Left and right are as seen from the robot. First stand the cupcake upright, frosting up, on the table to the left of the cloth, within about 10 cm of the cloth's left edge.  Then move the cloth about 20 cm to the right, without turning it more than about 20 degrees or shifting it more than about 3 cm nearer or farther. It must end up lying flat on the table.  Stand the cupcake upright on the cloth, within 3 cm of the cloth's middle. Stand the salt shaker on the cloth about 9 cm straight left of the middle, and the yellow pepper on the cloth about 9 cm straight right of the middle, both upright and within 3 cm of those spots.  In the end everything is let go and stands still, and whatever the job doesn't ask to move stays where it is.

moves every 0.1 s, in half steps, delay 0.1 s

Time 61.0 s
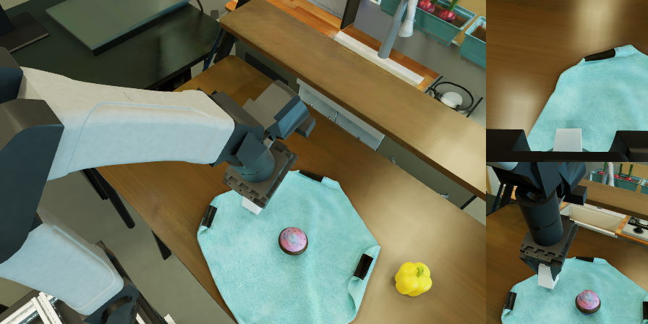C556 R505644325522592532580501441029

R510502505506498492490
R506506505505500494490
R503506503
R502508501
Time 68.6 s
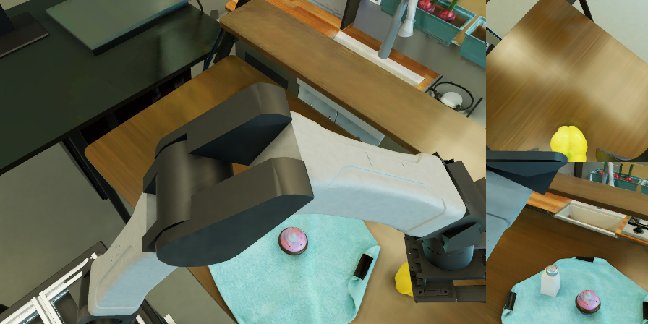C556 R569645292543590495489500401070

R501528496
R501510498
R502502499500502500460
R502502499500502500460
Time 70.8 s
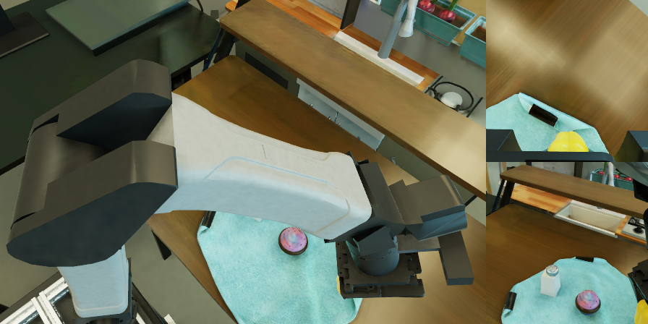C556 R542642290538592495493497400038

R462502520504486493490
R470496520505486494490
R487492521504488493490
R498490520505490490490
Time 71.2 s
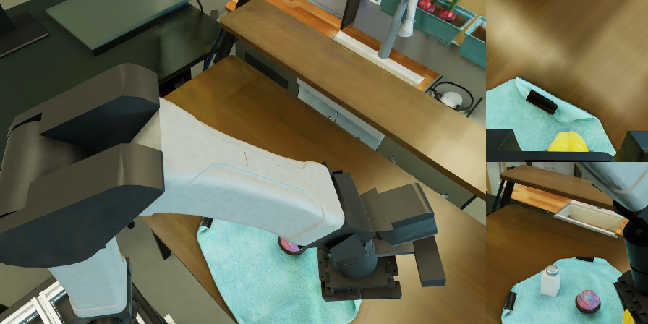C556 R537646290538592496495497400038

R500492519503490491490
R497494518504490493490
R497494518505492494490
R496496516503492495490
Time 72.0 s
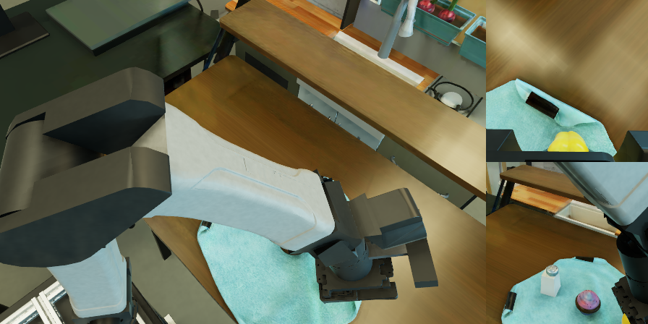C556 R538649290542591496496498400038

R492496515502492499490
R492496515502492499490
R492496515502492499490
R492496515502492501490
R491496513502494501530
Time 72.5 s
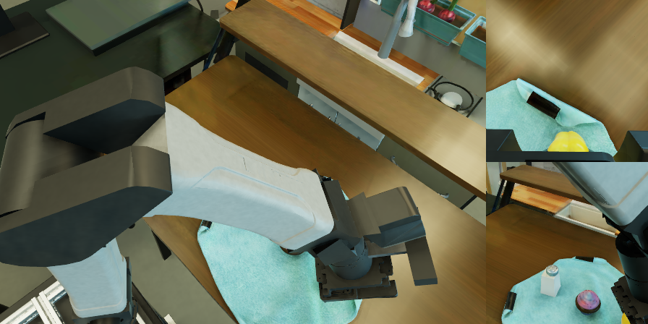C556 R538649291542590497497498400038

R492496509504496501530
R494496506504498501528
R502490501501500498507
R510486497
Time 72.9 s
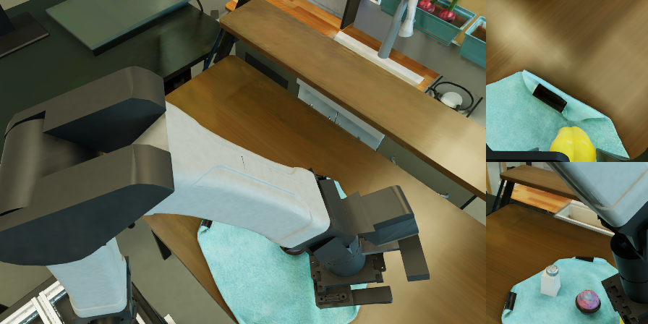C556 R536650293540591500500500400068

R510488497
R509490495
R507492496
R507494496
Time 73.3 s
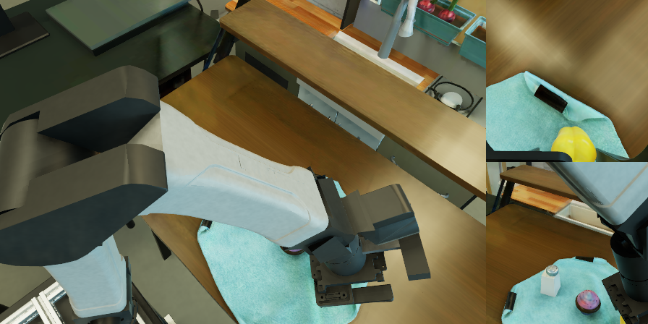C556 R536650293541591500500500400067

R508494498
R506496500
R506496500
R506496500
R506496500
R506496500
R506496500
R504498499
R504498499
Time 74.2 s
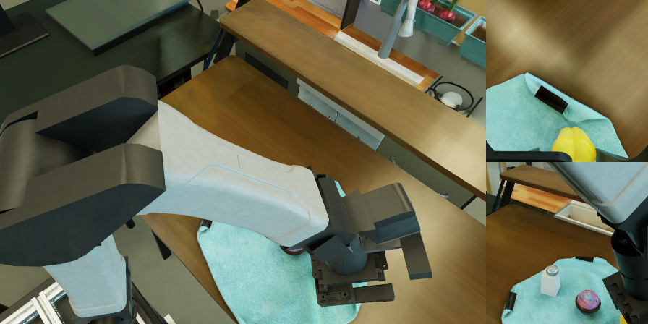C556 R536649293542591500500500400067

hold
hold
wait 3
R494474500
R485448500
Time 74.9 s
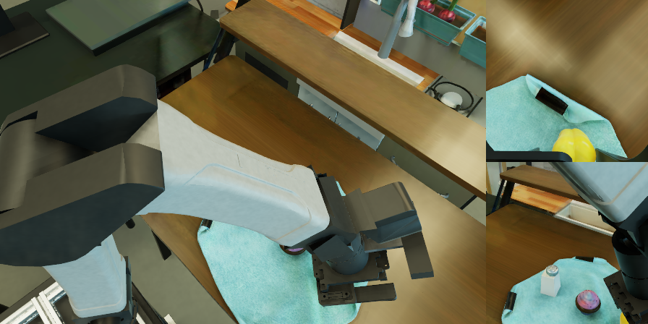C556 R536648293541591500500500400067

R474412504501498496500
R469390509503496489500
R461400516502492485500
R458422519502488485500
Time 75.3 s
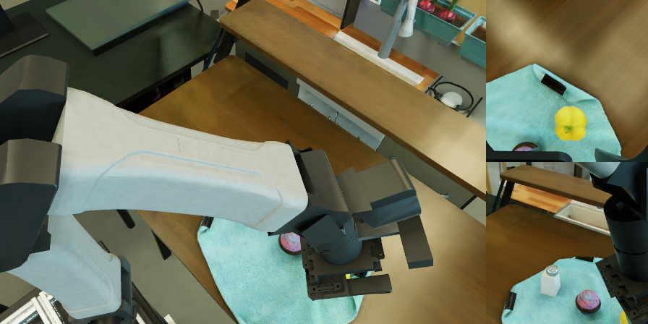C556 R530635293542591500501499400067

R447446518501488491500
R436462516501488496500
R435478514499490498500
R438494511498490501500
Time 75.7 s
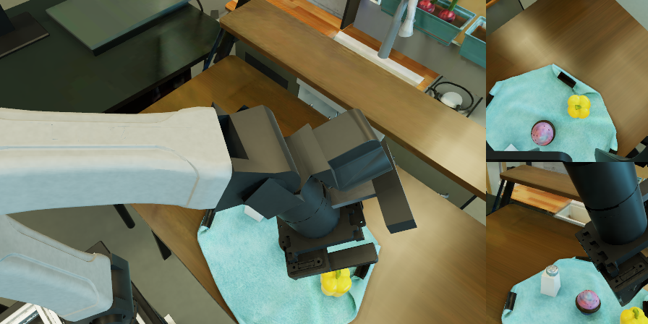C556 R523621296550586505508501400067

R444508507497494503500
R451516503497496505500
R458518500498498507500
R465520500499500509500
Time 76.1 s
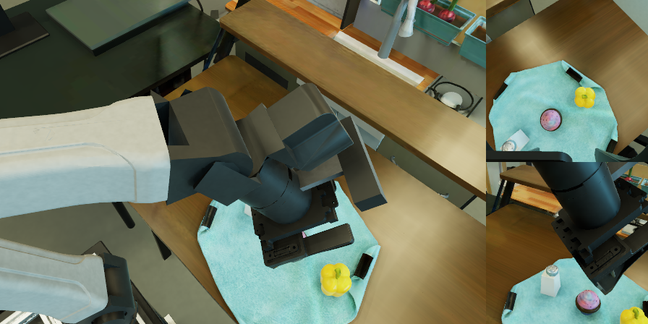C556 R517616298554584507513500401067

R467520502499500509500
R467522502499500509500
R466520500498502507500
R466522500498502507500
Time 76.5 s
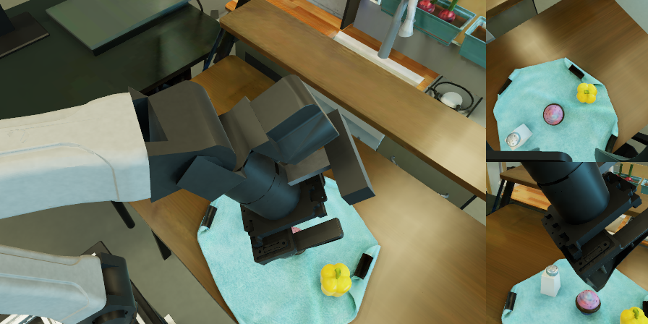C556 R514615299554584508515500401067

R470524499497502509500
R478528496497502509500
R482528497497502509500
R484528496499502509500
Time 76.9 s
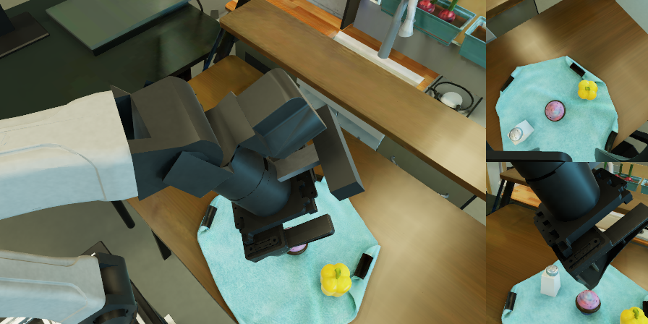C556 R512614299554584508515500401067

R484528496499502509500
R484528496499502509500
R487524498499502509500
R494514500
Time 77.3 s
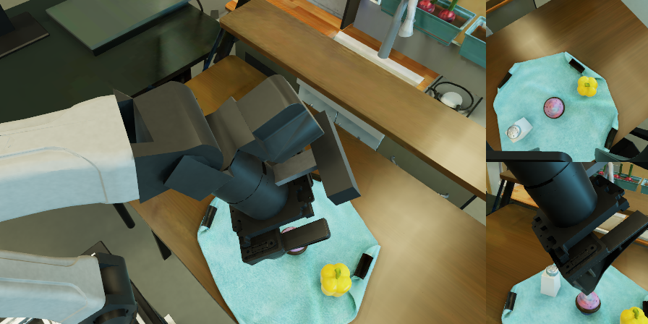C556 R511616299552585507515500401067

R496508501
R496508501
R498506501
R498506501
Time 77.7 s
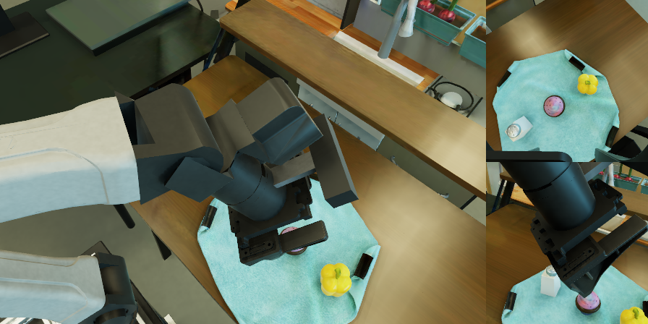C556 R510617299552585507514500401067

hold
hold
hold
hold
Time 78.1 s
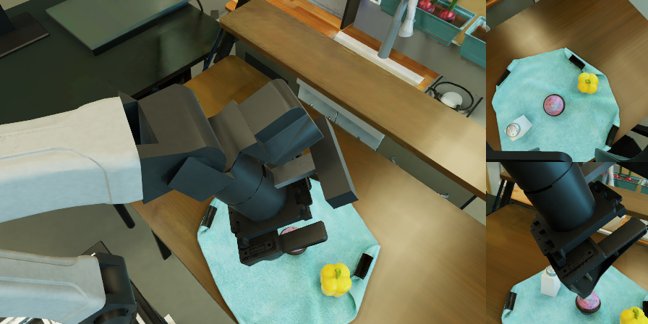C556 R510617299551586507514500401067

hold
hold
hold
hold
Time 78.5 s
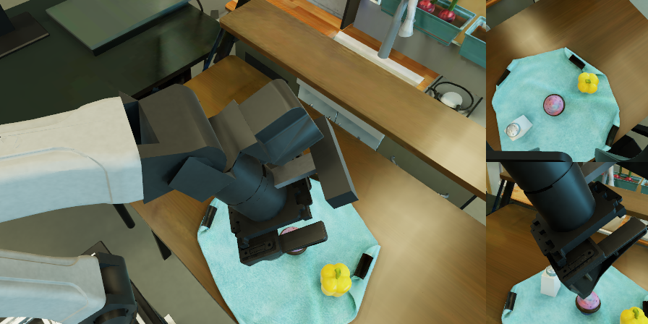C556 R510618299551586507514500401067

hold
hold
hold
hold
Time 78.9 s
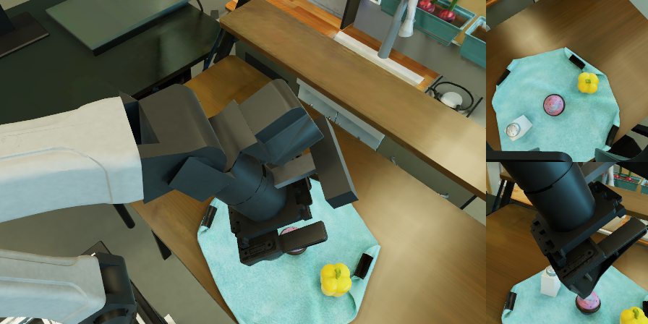C556 R510618299551586507514500401067

hold
hold
hold
hold
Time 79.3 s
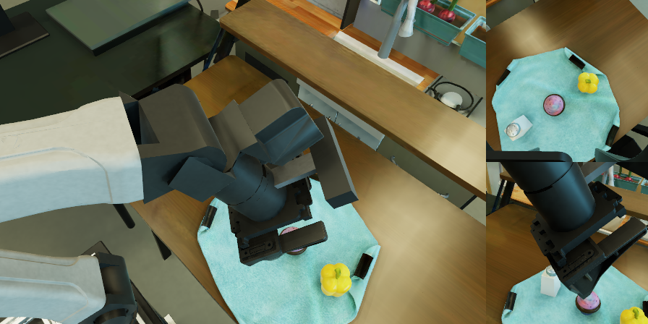C556 R510618299551586507514500401067

done
